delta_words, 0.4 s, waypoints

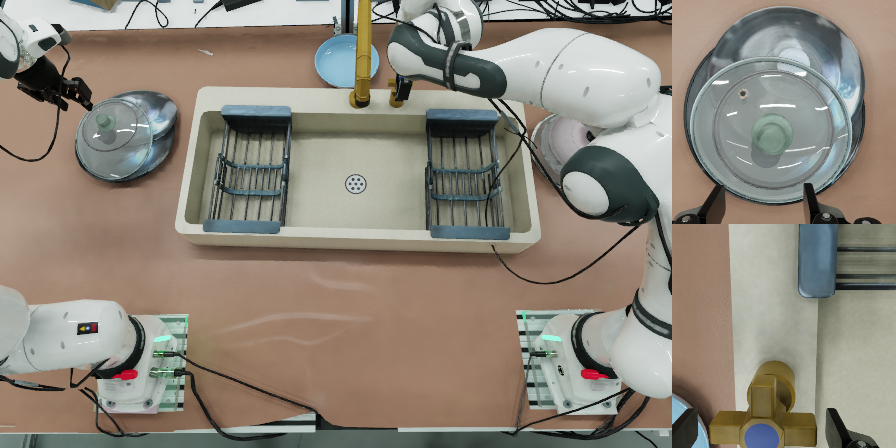R 148 865 673, -4 100 5, -4 5 -100, 89. L -640 810 579, 2 100 5, 100 -2 -4, 59. Camera 1035, -2 95 32, 100 2 0

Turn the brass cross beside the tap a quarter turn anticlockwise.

R right 2 up 5 near 3 tipaway 0 L tipaway 0 open 1
